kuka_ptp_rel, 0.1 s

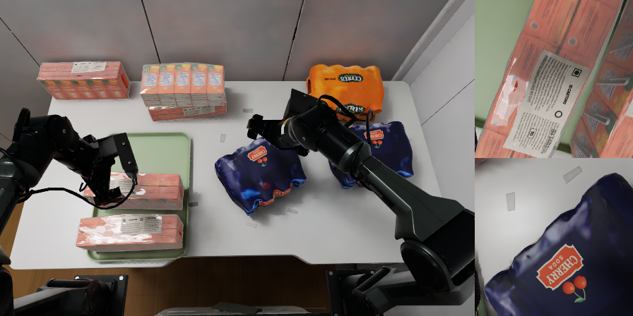R joints 31 96 -72 -3 47 48, 347 -107 199, 38 21 -90, -20 -93 -30, 100. L joints -2 81 -57 -10 69 68, 245 261 187, 0 -17 -99, -92 -39 6, 100. Camera 2 -2 862, 40 -3 -92, -1 -100 2

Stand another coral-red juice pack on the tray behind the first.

R: PTP_REL {A1 -0.08, A2 -0.02, A3 -0.03, A4 0.06, A5 0.05, A6 -0.12}
L: PTP_REL {A1 -1.94, A2 0.47, A3 -0.04, A4 1.54, A5 -0.35, A6 1.28}
L: GRIP(99.3)
